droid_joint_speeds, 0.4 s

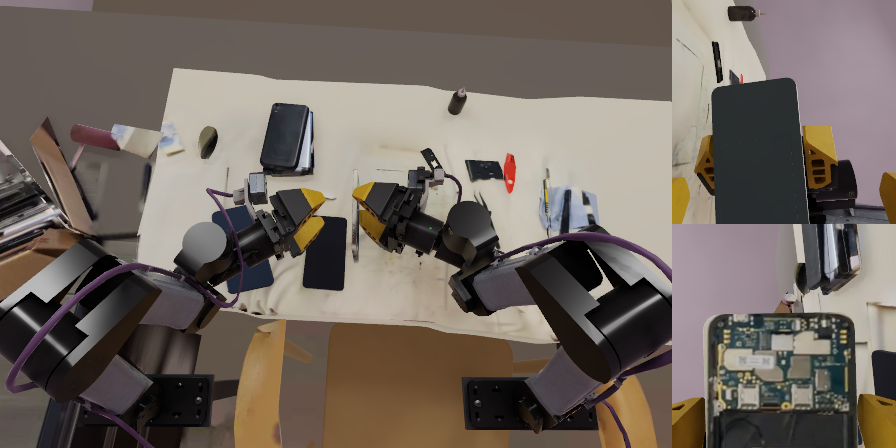R joints 29 108 25 74 -32 88, 304 -36 103, 46 88 -14, -12 -9 -99, 71. L joints -34 104 19 81 25 -90, 284 36 128, 51 -86 -5, 4 -4 100, 92. Camera 45 4 823, 30 0 -95, 1 -100 0

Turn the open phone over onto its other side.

[0.00, 0.00, 0.00, 0.00, 0.00, 0.00, 0.39, -0.01, 0.00, 0.00, 0.00, -0.02, 0.01, 0.00]
